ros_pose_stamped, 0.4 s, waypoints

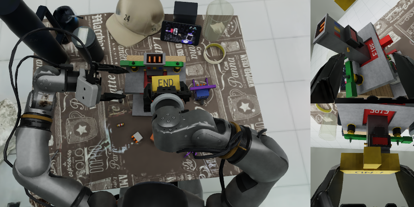R 290 -11 366, 73 2 -68, -5 100 -3, 62. L 309 94 320, 9 -92 -38, -76 18 -62, 59. Camera 103 1 873, 27 2 -96, 1 -100 -2
right_pose: {position: {x: 0.2896, y: -0.0111, z: 0.3660}, orientation: {x: -0.032, y: 0.915, z: -0.005, w: 0.401}}
right_gripper: {position: 0.0619}
left_pose: {position: {x: 0.3090, y: 0.0938, z: 0.3197}, orientation: {x: 0.374, y: -0.744, z: 0.518, w: 0.199}}
left_gripper: {position: 0.0587}

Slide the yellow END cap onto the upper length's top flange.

right_pose: {position: {x: 0.3151, y: 0.0138, z: 0.3672}, orientation: {x: 0.003, y: 0.919, z: -0.009, w: 0.394}}
right_gripper: {position: 0.0207}
left_pose: {position: {x: 0.3090, y: 0.0937, z: 0.3197}, orientation: {x: 0.374, y: -0.744, z: 0.518, w: 0.199}}
left_gripper: {position: 0.0595}
